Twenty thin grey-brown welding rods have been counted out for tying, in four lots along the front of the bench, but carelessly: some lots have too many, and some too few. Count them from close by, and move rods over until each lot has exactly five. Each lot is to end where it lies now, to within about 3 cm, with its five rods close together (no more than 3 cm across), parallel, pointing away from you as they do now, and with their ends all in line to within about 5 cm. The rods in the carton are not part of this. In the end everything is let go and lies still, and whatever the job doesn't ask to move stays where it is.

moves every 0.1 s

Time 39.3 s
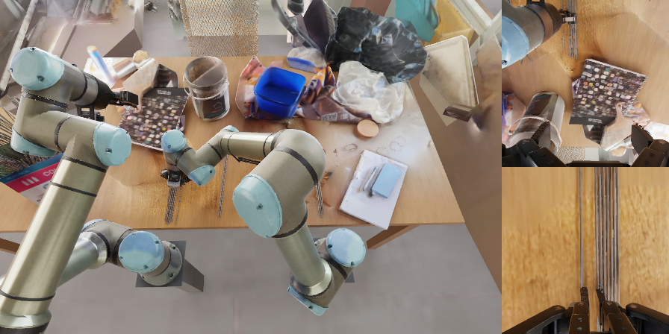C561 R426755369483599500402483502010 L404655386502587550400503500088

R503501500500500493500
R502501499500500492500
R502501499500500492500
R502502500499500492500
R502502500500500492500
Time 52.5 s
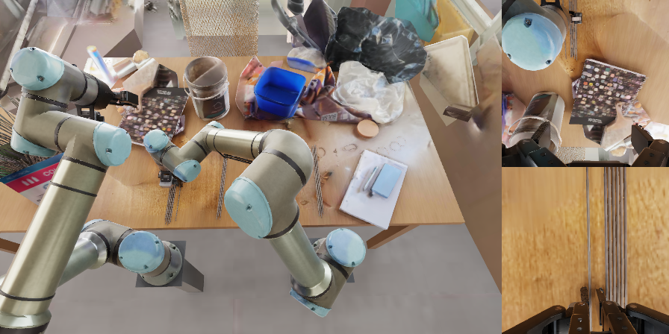C561 R426757369500600500400500502010 L404655386502587550400503500088

R501505500
hold
hold
hold
hold
R501501500500500500490
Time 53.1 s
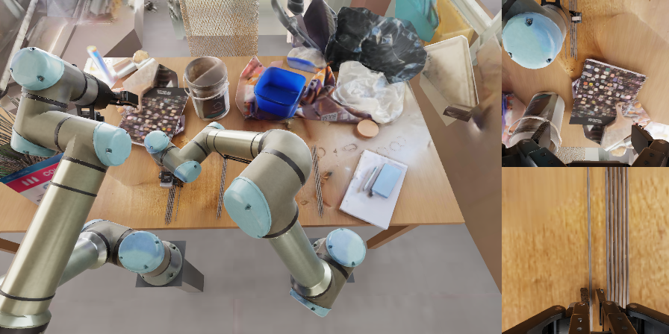C561 R427758369500600500400500502010 L404655386502587550400503500088

R501501500500500500490
R500500500500500500490
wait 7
R500497500
R500495500
R500489500
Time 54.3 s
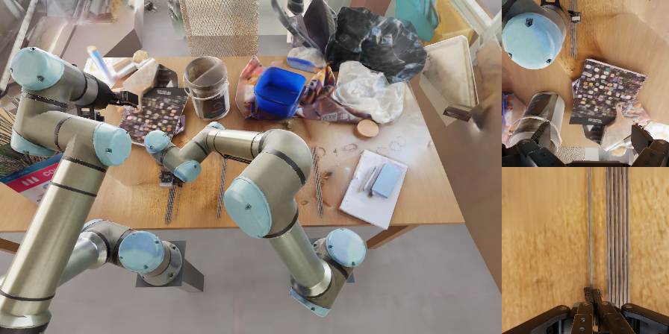C561 R427757369501600500400501502003 L404655386502587550400503500088

R500484500
R500481500
R500482500
R499482501
R499486501
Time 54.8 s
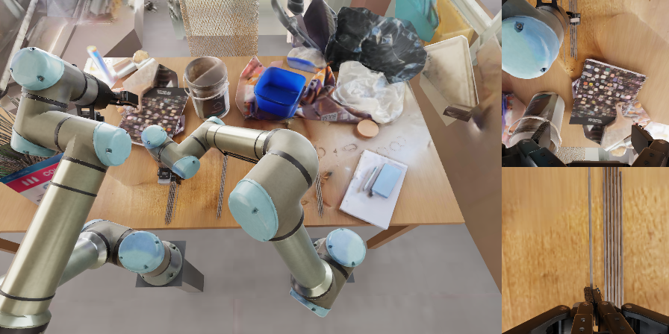C561 R427750369501600500400501502003 L404655386502587550400503500088

R499491501
R500496500
R500497500
R500498500
hold
R512500504
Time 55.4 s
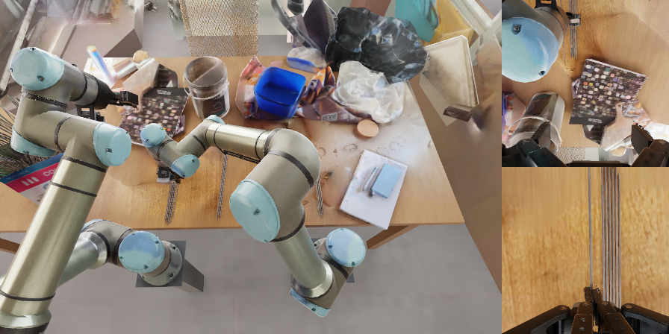C561 R427749369501600500400501502003 L404655386502587550400503500088

R542502511500501501497
R578505517500503501497
R598508514500504500497
R594509506500504500497
R567507501
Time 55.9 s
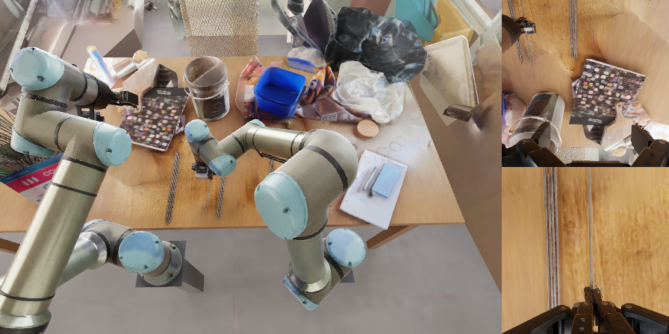C561 R462752375500600500400500507003 L404655386502587550400503500088

R531503499
R507500500
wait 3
R502504500
R504508499
R505509499
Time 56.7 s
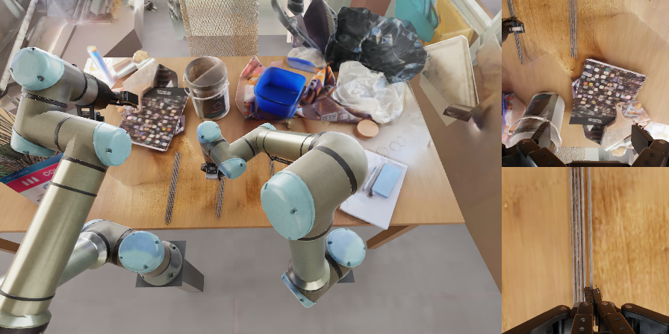C561 R467754375500600500400500507003 L404655386502587550400503500088

R503509499
R502508500
R501508500
R500506500
R500504500500500500514
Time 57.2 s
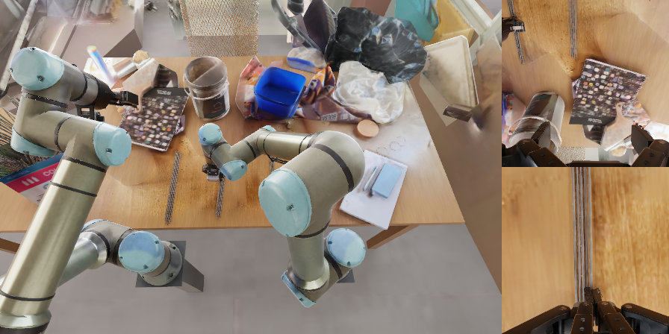C561 R468757375500600500400500507003 L404655386502587550400503500088

R500502500500500500508
R500501499500500500507
hold
hold
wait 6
R500494500
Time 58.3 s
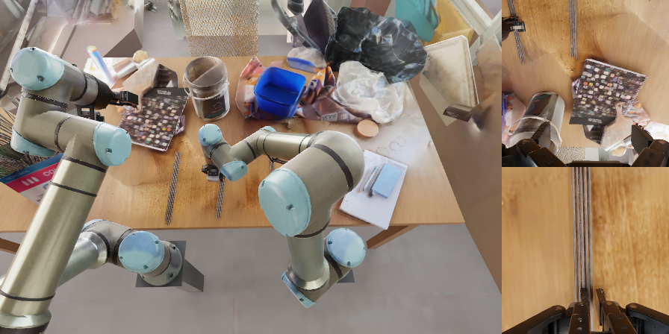C561 R468757374500600500400500507010 L404655386502587550400503500088

R500488500
R500483501
R500483501
R500483501
R500488501
